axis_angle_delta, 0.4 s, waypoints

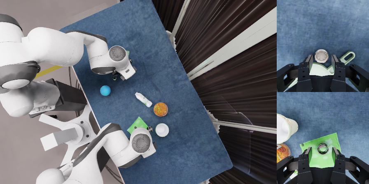R 416 -166 125, 0 0 -100, -100 -9 0, 43. L 468 204 38, -1 0 -100, -97 -26 1, 41. Camera 453 -58 1165, 4 9 -99, 91 -41 0

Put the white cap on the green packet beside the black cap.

right position: -0.2 -4.8 2.5; rotation: 0.19 -0.10 -0.98 1.3; gripper: 4.3
left position: 0.2 0.1 -1.7; rotation: -0.31 -0.95 0.02 0.6; gripper: 0.1
